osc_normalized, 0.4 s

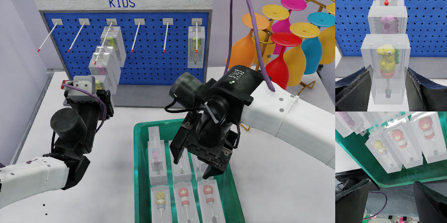R 182 -31 207, 15 16 -97, -40 -89 -21, 63. L 400 223 225, 99 -3 12, -3 -100 0, 48. Camera -122 -4 751, 65 5 -76, 2 -100 -4

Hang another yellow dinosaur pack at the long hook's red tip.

[-0.134, 0.263, -0.164, -0.217, -0.054, 0.395, -0.40, 0.002, -0.003, 0.002, -0.005, -0.001, 0.007, 0.22]
